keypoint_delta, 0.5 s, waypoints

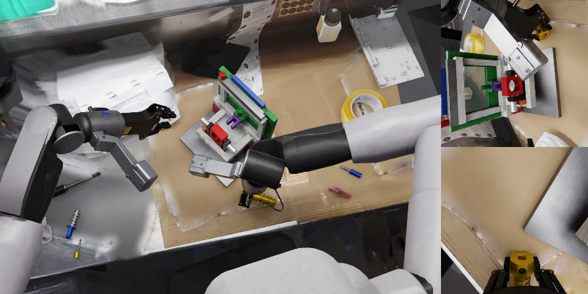R 64 1077 225, -4 100 2, 33 0 94, 32. L -117 923 358, 64 69 34, -53 71 -45, 22. Camera 1099, 0 95 30, 100 0 0

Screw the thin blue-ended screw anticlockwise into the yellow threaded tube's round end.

R494443507474494521455498459 L431511396507494499502499495
